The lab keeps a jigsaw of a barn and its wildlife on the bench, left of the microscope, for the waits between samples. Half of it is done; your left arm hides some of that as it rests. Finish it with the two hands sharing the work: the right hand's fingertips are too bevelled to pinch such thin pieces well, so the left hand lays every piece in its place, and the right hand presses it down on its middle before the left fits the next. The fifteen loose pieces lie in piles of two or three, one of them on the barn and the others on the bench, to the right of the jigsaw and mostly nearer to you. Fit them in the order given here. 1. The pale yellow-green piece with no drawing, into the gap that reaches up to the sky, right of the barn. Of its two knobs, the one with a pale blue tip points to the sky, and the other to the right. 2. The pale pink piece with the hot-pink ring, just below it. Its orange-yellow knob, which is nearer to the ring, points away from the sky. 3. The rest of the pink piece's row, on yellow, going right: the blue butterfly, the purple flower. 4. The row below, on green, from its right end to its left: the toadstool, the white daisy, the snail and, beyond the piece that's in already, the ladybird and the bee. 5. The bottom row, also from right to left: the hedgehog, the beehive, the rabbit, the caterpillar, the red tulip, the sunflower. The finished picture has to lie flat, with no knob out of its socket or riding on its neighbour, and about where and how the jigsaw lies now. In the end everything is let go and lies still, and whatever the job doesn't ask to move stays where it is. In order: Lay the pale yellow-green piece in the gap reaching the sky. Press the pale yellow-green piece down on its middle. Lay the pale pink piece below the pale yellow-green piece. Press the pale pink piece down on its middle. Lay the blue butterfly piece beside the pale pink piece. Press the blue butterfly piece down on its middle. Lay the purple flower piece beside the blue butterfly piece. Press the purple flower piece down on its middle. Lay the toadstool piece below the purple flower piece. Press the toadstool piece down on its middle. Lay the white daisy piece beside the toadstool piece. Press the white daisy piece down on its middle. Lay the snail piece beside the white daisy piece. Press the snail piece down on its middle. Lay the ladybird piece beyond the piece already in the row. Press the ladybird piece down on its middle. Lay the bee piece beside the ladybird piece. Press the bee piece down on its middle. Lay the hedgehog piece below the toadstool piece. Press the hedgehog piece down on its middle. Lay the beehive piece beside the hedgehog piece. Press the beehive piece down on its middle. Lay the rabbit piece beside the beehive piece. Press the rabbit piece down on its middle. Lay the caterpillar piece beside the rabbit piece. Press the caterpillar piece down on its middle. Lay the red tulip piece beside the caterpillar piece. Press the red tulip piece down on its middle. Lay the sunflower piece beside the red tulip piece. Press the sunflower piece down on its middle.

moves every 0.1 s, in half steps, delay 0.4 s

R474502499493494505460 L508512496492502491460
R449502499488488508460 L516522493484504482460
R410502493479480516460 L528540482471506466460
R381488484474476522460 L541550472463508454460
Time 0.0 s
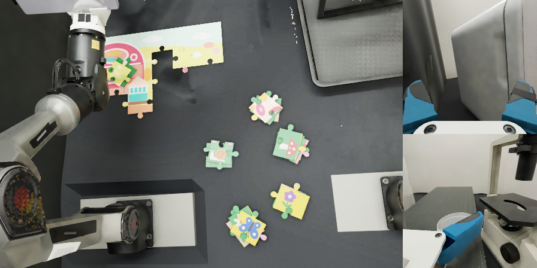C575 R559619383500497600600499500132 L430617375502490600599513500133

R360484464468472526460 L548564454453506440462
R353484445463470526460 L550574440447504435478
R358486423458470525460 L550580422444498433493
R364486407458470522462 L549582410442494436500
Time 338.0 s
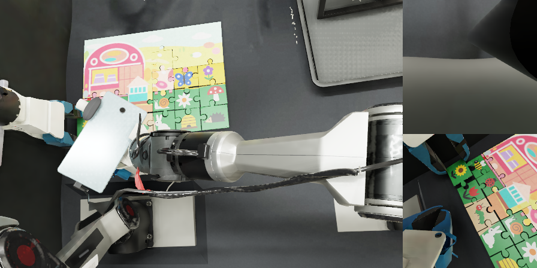C575 R427667279439578516542515589000 L402670293498600506497493600045

L503510500495500493500
L503512500495502493500
L500510500494502495500
L500508500
L500506500
L500504497498500499500
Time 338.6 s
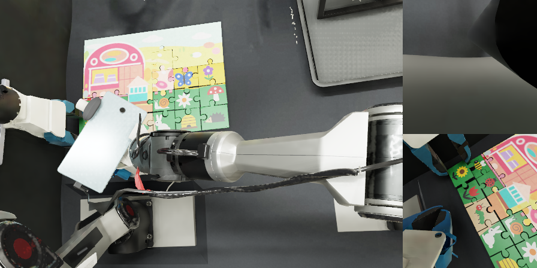C575 R427667279439578516542515589000 L403671294501600505497495600045

hold
L498502499
L498502499498502499500
hold
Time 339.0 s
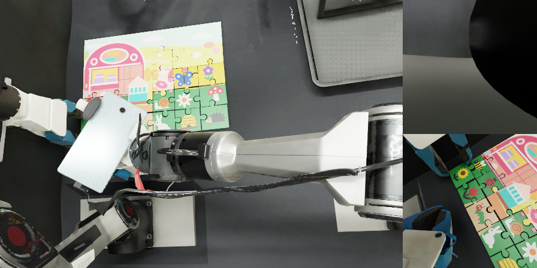C575 R427667279439578516542515589000 L403672294503600503497497600045

hold
hold
hold
hold
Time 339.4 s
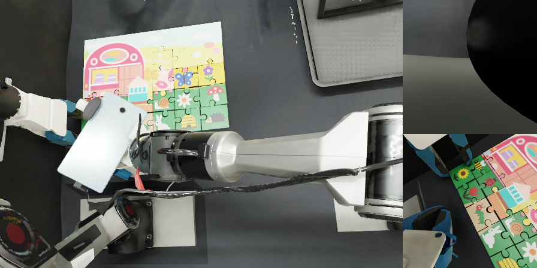C575 R427667279439578516542515589000 L403672294503600502497498600045

hold
hold
hold
L499494502506500505500
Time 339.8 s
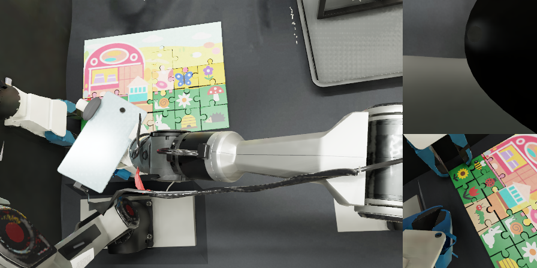C575 R427667279439578516542515589000 L403672293503600502497498600045

L496488502511500512500
L496490502509500511500
L494496501505500507500
L495502503500500503500
L496506505498500499500
L496508505497500497500
L496508505495500496500
L496504505
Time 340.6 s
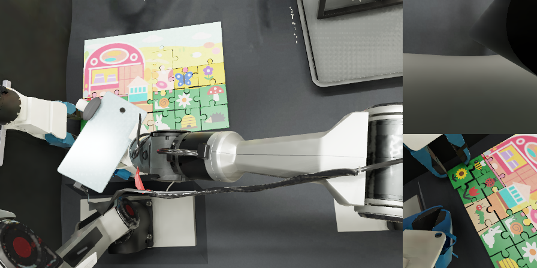C575 R427667279439578516542515589000 L403671293502600504497496600045

L497502503
L500502500500500497500
hold
hold
